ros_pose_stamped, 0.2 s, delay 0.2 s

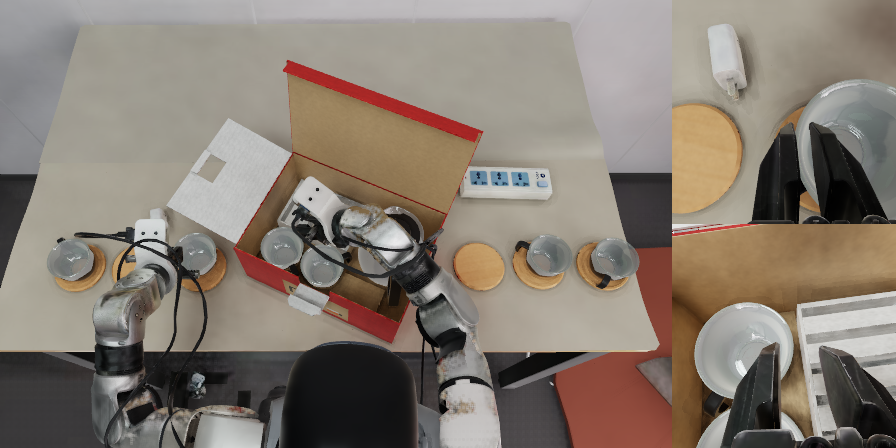R 356 93 109, 32 67 -67, 89 -46 -4, 21. L 311 315 74, 70 4 -71, 6 -100 0, 8. Camera -6 5 876, 43 4 -90, 6 -100 -1
right_pose: {position: {x: 0.3560, y: 0.0931, z: 0.1086}, orientation: {x: -0.786, y: -0.467, z: -0.336, w: 0.225}}
right_gripper: {position: 0.0213}
left_pose: {position: {x: 0.3108, y: 0.3154, z: 0.0737}, orientation: {x: -0.925, y: -0.027, z: -0.378, w: 0.009}}
left_gripper: {position: 0.0082}

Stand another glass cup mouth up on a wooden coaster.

right_pose: {position: {x: 0.3581, y: 0.1110, z: 0.0987}, orientation: {x: -0.783, y: -0.476, z: -0.338, w: 0.215}}
right_gripper: {position: 0.0219}
left_pose: {position: {x: 0.3097, y: 0.3154, z: 0.0715}, orientation: {x: -0.926, y: -0.025, z: -0.376, w: 0.011}}
left_gripper: {position: 0.0000}
